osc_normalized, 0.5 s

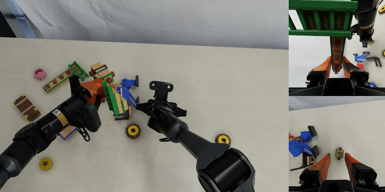R 411 -82 83, 55 -4 -83, -11 -99 -2, 45. L 363 94 290, 76 -62 -21, -37 -14 -92, 31. Camera -17 -42 989, 46 2 -89, 4 -100 0

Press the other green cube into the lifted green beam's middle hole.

[-0.030, 0.014, -0.087, 0.002, 0.048, -0.190, 0.08, 0.000, 0.000, 0.000, 0.000, 0.000, 0.000, 1.00]
